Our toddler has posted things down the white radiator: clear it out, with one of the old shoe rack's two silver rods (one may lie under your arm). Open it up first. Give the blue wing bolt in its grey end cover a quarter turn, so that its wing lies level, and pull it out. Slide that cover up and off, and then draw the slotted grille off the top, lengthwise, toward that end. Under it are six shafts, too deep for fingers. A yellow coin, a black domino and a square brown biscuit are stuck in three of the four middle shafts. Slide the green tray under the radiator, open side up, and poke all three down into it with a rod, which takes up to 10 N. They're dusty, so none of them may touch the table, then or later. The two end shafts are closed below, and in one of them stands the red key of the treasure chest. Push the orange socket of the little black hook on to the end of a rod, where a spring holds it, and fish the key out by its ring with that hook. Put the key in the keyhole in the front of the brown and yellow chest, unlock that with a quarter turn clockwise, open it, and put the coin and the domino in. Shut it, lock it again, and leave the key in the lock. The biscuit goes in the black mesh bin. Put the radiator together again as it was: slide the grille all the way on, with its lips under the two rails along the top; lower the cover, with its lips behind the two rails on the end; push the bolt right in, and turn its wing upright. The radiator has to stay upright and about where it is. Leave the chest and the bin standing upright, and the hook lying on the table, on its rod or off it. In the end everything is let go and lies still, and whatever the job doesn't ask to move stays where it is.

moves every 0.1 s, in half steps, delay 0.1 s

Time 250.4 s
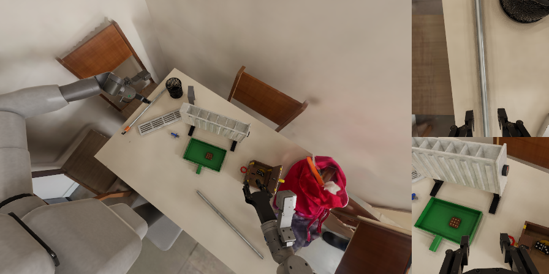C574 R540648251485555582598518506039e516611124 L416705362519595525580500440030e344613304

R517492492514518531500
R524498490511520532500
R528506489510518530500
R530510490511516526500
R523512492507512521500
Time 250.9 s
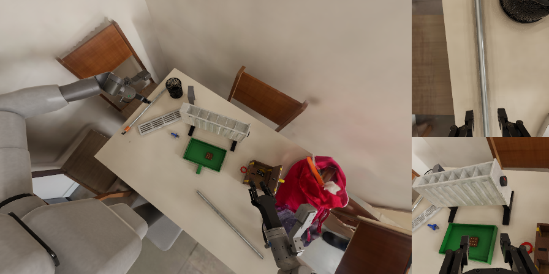C574 R545645249485540590590544495039e514612121 L416705362519595525580500440030e344613304

R523514492505510518500
R525512493507510519500
R527516491507512521500
R521514493504508516500
R521514493504508514500
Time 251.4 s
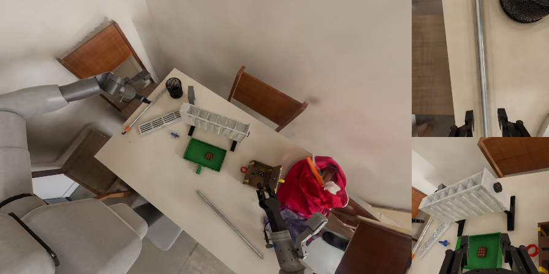C574 R551647248487532594580559491039e514612121 L416705362519595525580500440030e344613304

R523514494506510516500
R527518491505512518500
R521514493504508516500
R521514493504508516500
R524514495508510517500
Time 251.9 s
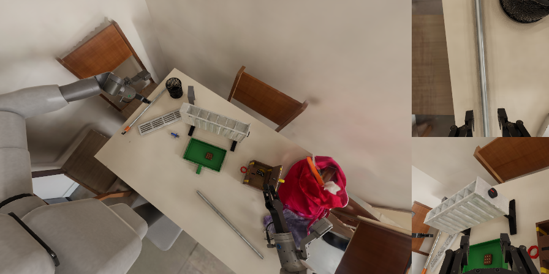C574 R557649246491525596570570488039e515612122 L416705362519595525580500440030e344613304

R527518491507510519500
R521518493504508516500
R523516494504508514500
R524514495506510516500
R527518491505512518500
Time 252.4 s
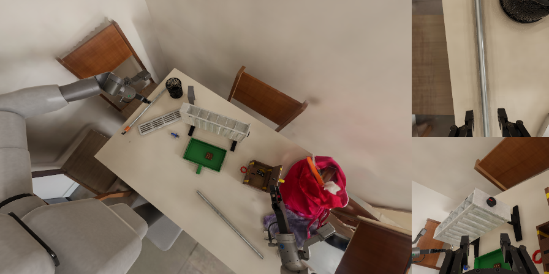C574 R563652245495518598559580488039e516610124 L416705362519595525580500440030e344613304

R521516493504508516500
R521516493504508516500
R525514493505510518500
R527518491505510518500
R521516493504508514500
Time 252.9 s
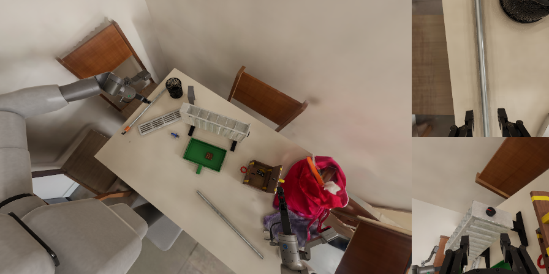C574 R569654244501512599545589489039e518609126 L416705362519595525580500440030e344613304

R521516493504508514500
R523516492506510516500
R525518493505510518500
R521518493504508516500
R519516493502506513500
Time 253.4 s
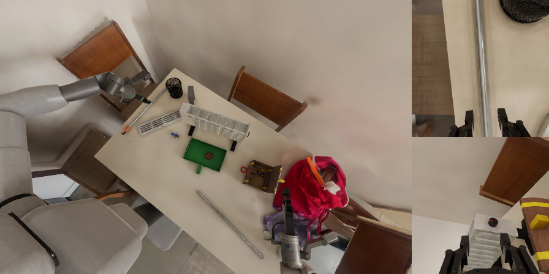C574 R575656243508507599531595491039e521608130 L416705362519595525580500440030e344613304

R517514492502506513500
R516512494503508511500
R514514494504502507500
R508518494503506511500
R508520494501510513500e494528492
